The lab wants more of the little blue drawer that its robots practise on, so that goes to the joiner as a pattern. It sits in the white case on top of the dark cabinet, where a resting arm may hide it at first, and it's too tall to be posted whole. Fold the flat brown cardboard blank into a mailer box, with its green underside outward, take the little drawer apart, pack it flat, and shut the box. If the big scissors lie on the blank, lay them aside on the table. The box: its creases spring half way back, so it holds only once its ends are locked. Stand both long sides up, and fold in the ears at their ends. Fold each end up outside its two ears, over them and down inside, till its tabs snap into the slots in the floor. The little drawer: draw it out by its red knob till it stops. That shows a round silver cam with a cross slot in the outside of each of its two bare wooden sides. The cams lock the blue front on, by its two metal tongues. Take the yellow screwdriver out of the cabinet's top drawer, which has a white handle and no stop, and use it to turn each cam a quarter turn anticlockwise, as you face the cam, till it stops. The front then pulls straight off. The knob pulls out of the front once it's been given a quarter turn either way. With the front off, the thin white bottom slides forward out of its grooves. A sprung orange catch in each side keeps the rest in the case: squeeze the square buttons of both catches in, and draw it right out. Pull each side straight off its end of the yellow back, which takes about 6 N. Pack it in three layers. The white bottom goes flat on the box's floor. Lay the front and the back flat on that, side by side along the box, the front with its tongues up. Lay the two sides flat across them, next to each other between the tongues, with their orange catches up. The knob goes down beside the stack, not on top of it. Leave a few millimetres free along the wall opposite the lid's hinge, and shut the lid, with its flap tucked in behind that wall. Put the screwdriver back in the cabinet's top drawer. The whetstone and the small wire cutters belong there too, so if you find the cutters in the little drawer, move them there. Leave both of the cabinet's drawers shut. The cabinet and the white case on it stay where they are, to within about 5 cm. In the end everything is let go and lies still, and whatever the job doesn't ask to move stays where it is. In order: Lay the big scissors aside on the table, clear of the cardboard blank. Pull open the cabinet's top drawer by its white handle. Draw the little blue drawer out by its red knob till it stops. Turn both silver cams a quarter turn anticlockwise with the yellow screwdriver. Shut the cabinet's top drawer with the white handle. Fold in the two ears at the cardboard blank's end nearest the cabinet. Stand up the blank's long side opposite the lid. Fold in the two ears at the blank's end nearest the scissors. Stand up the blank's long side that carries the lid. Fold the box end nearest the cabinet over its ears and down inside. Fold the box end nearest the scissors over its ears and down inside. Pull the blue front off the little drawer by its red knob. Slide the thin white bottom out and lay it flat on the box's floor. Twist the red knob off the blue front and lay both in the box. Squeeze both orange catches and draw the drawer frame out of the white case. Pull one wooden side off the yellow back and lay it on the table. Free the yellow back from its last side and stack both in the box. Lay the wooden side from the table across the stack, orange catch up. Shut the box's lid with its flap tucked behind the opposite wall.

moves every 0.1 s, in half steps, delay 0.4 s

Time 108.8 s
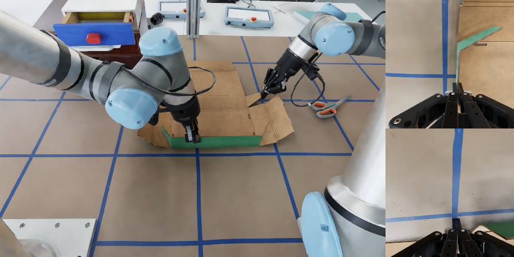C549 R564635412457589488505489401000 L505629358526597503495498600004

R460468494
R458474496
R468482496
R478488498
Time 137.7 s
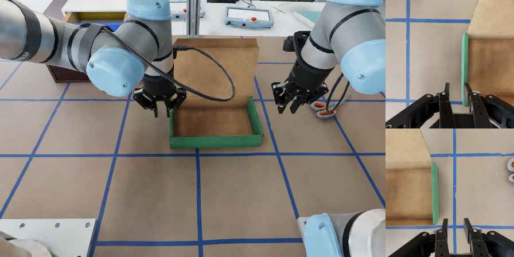C549 R566607367500599514600500504030 L479614370499599514600500504029

L492492492
L496496496
hold
hold
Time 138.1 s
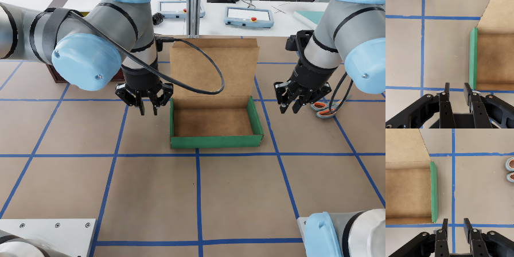C549 R567606366500599514600500504030 L472606364499599514600500504029

hold
hold
hold
R486492504502498500500 L492490506502500500500
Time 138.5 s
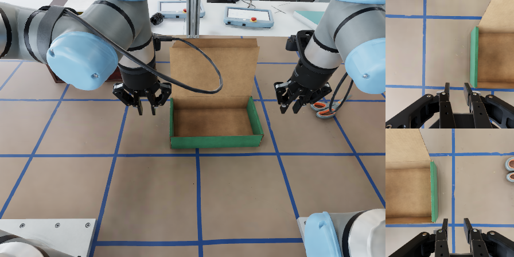C549 R567606366500599514600500504030 L472605363499599514600500504029

R474482510502496502500 L482478512504500500500
R442454522506490502494 L456446528510498500508
R412428534510486504494 L432416542516498500508
R380404546512480504489 L408384560522498502515
R358386552514476506489 L390362570528498502514
R344374558514474506486 L380356584530498502513
R336368560516472506490 L374358594532496502513
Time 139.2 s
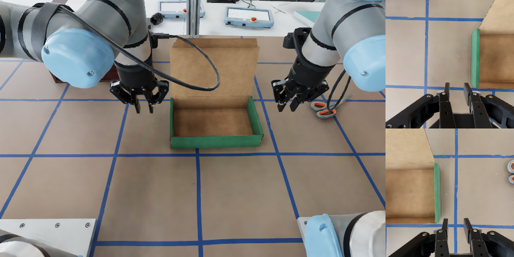C549 R564604367499599515600500506030 L469603364499599515600500505029

R332366560516472506487 L376374614534496502511
R330364560516472506490 L376390632538496504511
R328368562516472506487 L382412646540496504509
R328370564516472506490 L388430654540496504508
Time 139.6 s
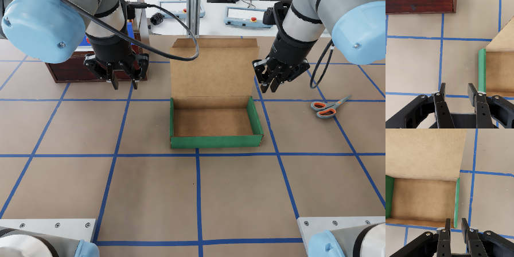C549 R548591373495598520599502515020 L457588372499597525600500505044

R326386572516472506488 L408450632532498502505
R326400580516472504492 L428464608526498502505
R324422592514476504493 L452476574518498502500
R324442602512478504500 L472484546510500502500
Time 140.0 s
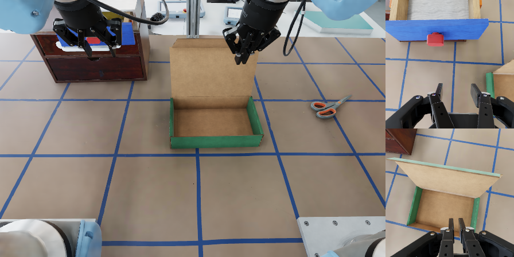C549 R528575381490596526596503527010 L443575387497592539600500507055

R322464612512480504500 L484490526506500500500
R320480620510482504500 L492494514
R318492626510482504500 L496496508
R318498630510482504500 L498496506
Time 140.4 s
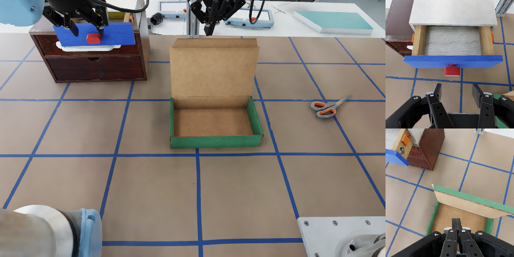C549 R507563391485594530593503538001 L433570400496587549600500508059

R318502632510482504500 L500496504
R318504634510482502500
R318504634510482502500
R318506632510482502500
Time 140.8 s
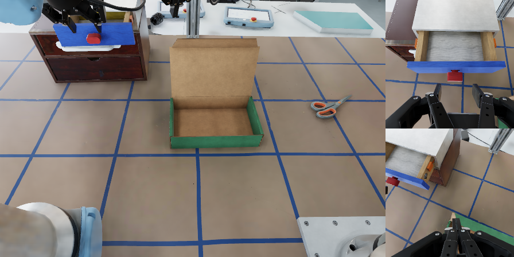C549 R488559403481593533590502544000 L432570402496586551600500508059

R324506628510484502500
R332506622510484504500
R362506600508488502500
R392506578506490502500
